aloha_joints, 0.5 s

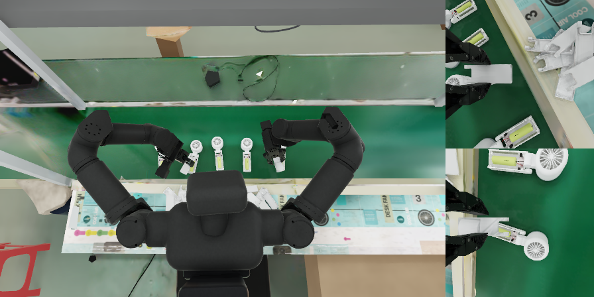R joints 70 -140 -34 -107 -155 30 -51, 335 -282 70, -8 -26 -96, 19 -95 24, 36. L joints 69 141 36 -113 -47 -27 -22, 325 155 67, -1 -20 -98, 47 87 -18, 37. Camera -36 -31 1323, 33 1 -94, 0 -100 -1
[1.204, 2.457, 0.629, -1.967, -0.823, -0.476, -0.381, 0.34, 1.220, -2.446, -0.587, -1.862, -2.704, 0.525, -0.893, 0.34]

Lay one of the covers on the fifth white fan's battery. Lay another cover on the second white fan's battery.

[1.254, 2.470, 0.650, -1.878, -0.695, -0.439, -0.392, 0.24, 1.224, -2.364, -0.576, -1.852, -2.697, 0.415, -0.884, 0.24]
